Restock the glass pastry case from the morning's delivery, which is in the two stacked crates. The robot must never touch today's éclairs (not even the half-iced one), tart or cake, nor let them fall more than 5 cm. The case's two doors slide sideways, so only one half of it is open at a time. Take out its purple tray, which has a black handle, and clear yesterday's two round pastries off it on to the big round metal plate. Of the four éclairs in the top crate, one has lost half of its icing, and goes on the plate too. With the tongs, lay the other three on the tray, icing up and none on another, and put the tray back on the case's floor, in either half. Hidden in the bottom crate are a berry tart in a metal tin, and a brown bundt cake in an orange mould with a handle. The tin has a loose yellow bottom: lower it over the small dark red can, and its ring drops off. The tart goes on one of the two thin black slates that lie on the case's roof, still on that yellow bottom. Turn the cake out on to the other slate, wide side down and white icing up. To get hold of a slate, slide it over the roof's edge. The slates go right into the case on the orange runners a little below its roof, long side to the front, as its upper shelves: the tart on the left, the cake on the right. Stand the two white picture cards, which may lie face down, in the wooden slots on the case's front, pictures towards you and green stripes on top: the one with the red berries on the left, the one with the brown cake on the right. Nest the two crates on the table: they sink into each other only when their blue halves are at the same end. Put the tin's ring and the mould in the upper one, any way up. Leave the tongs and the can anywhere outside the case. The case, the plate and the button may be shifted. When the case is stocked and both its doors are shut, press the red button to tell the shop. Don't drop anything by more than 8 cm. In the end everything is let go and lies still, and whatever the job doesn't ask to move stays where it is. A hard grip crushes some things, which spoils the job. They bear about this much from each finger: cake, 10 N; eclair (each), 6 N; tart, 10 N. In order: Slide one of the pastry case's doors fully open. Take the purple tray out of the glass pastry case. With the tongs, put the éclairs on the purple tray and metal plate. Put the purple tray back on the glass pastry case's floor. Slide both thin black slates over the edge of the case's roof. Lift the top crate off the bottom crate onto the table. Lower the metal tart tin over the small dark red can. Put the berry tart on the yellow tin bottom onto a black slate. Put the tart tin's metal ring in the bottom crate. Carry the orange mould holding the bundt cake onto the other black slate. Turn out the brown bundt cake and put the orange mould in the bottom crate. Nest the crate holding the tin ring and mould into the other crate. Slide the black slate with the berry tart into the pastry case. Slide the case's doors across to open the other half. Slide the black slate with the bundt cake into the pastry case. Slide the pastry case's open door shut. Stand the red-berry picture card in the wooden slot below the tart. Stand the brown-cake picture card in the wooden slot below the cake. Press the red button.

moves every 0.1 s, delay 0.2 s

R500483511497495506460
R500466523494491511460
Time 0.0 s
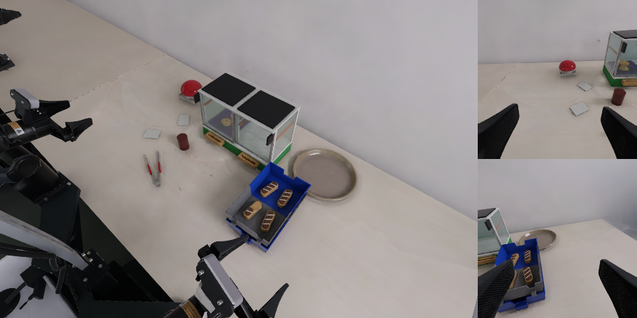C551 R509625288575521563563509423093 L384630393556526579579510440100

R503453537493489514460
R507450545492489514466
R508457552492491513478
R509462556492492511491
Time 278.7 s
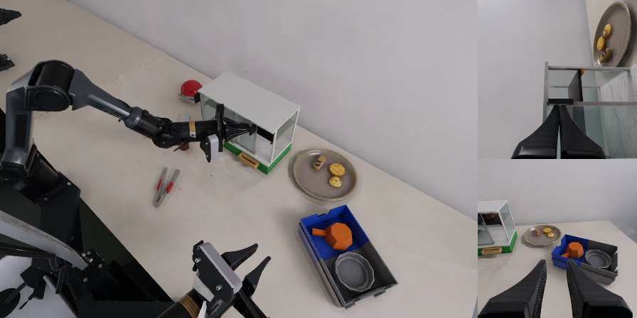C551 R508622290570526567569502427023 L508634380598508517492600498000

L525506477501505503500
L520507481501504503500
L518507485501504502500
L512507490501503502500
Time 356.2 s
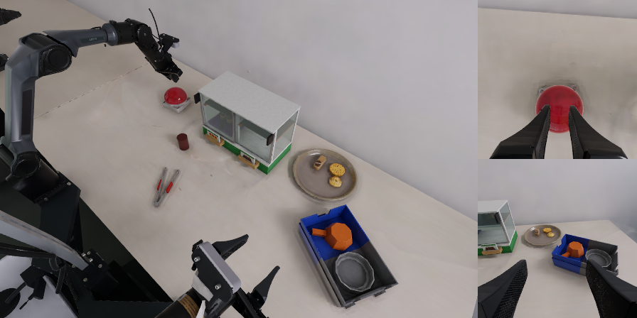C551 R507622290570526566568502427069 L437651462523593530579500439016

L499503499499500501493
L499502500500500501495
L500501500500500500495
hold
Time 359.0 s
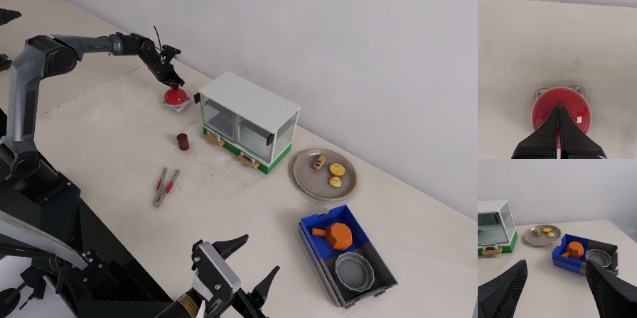C551 R507622290570526566568502427069 L437661463524592532580501440000

L497506496
L498506496
L498506497
L498505497
L498505497
L498505497
L498505497
L498505497
L498505497
L498505497
L498505497
L498507496
L497509496
L497508496
L497509495
L497509495
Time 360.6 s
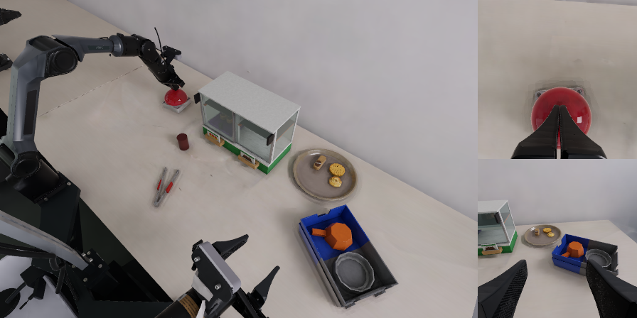C551 R507622290570526566568502427069 L437661463524592532580501440000

L497508495
L496508495
L496508495
L496508495
L497508495
L497508495
L497508495
L496508495
L496508495
L497508495
L497502495
L496496495
L496489495
L496482494
L497471495
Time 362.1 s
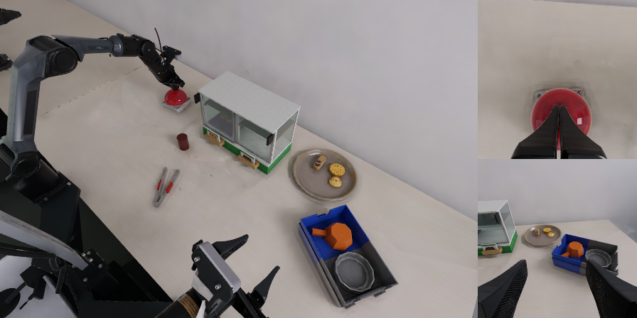C551 R507622290570526566568502427069 L437661463524592532580501440000

L498461496
L497451495
L499438498503500498500
L500425500506500495500
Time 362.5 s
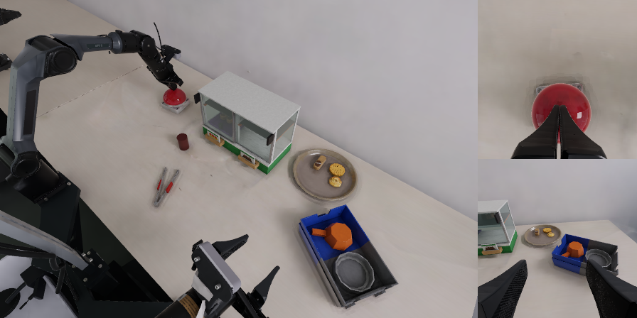C551 R507622290570526566568502427069 L434659458517596523579500439000

L500416501508500494500
L498414497509500494500
L496416494508500494500
L497434498508500494500
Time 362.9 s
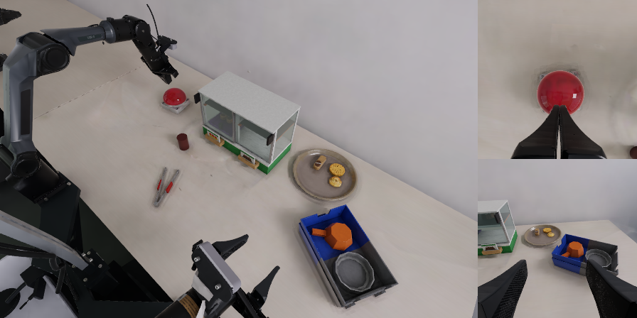C551 R507622290570526566568502427069 L433645456517596523579500439000

L500450502508500494500
L503462505508500495500
L504466506507500495500
L504466506508500495500
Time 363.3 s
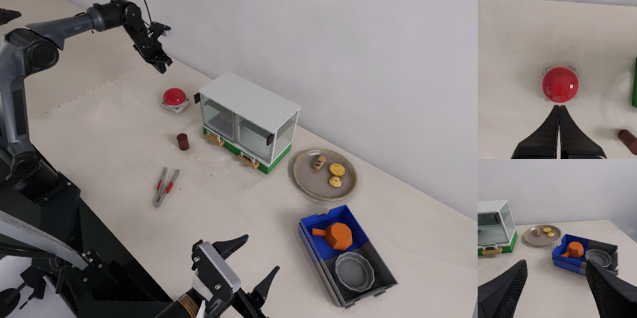C551 R507622290570526566568502427069 L431637454518596523579500439000

L504467507508500494500
L503472506507500495500
L503480505505500496500
L502490504503500498500
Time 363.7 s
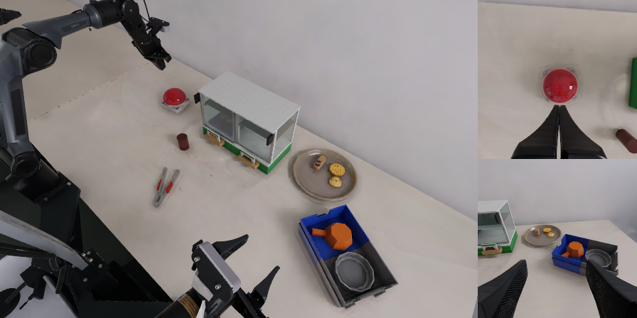C551 R507622290570526566568502427069 L432630455521594527579500439000

L501497503
hold
hold
hold
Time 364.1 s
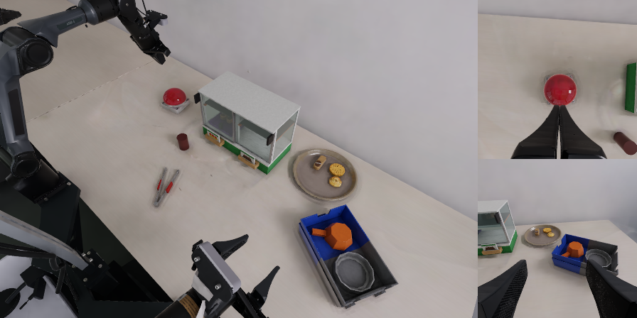C551 R507622290570526566568502427069 L432628456522593529579500439000

L500501500500500500540
L500501500500500500540
L500501500500500500540
L500501499500500500539
L500501499500500500525
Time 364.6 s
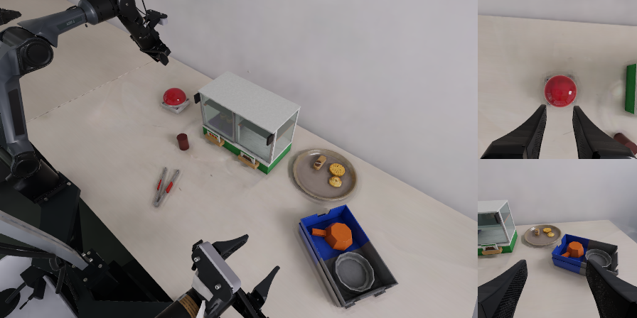C551 R507622290570526566568502427069 L432628456522593529579500439052

L500501499500500500510
hold
hold
hold
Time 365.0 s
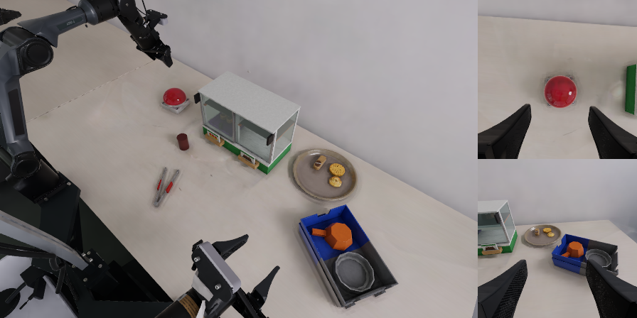C551 R507622290570526566568502427069 L432628456522593529579500439069

hold
hold
hold
hold
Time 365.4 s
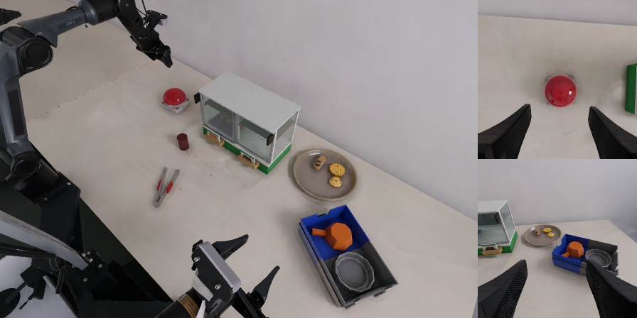C551 R507622290570526566568502427069 L432628456522593529579500439069

hold
hold
hold
hold
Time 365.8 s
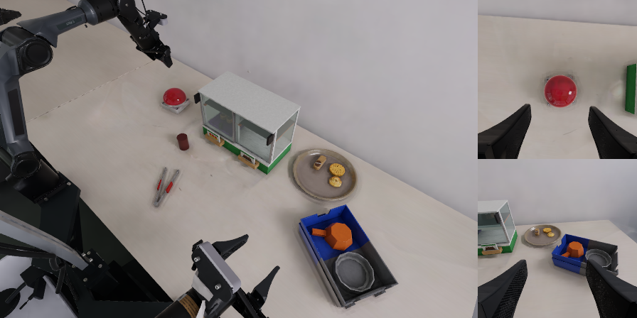C551 R507622290570526566568502427069 L432628456522593529579500439069

hold
hold
hold
hold
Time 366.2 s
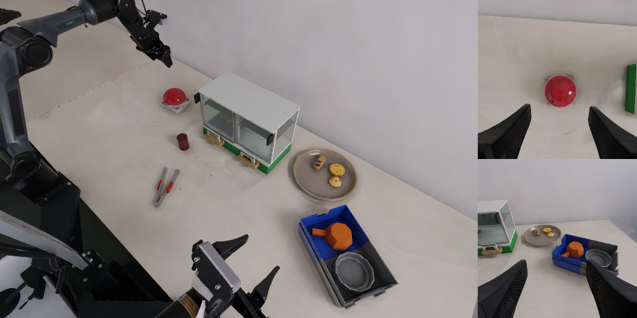C551 R507622290570526566568502427069 L432628456522593529579500439069

hold
hold
hold
hold
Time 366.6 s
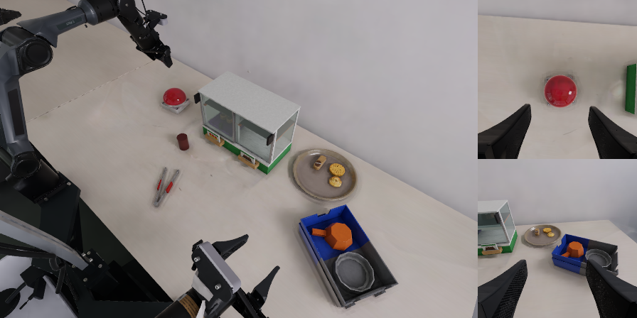C551 R507622290570526566568502427069 L432628456522593529579500439069

done
